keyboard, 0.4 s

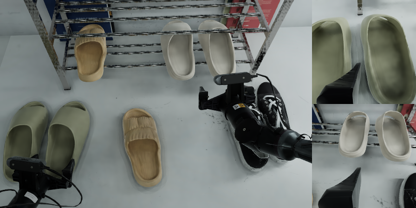R 182 638 450, -11 46 88, 99 -1 13, 99. L -286 729 267, 13 49 86, 99 0 -14, 99. Camera 777, 0 85 53, 100 0 0

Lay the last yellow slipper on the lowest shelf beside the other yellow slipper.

L> d23 r42 w37 i6 j1
